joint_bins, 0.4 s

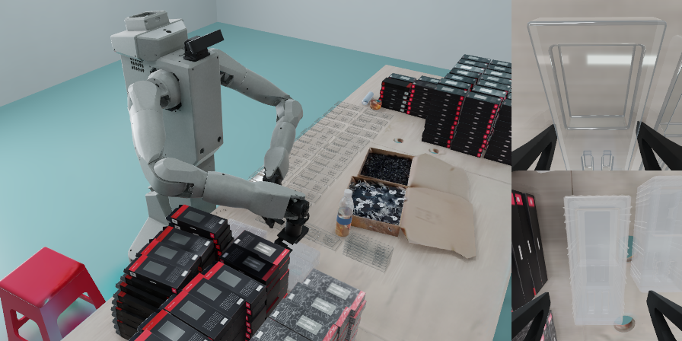R joints -77 -40 94 72 17 54 72, 664 -237 171, -12 0 -99, 5 100 0, 89. L joints 51 34 -89 -99 -49 -18 72, 457 18 19, 11 0 -99, 1 100 0, 73. Camera 1208 -1300 1326, -45 69 -56, 84 54 0

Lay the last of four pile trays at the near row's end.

128 128 128 128 128 128 128 255 133 130 132 121 137 125 137 255
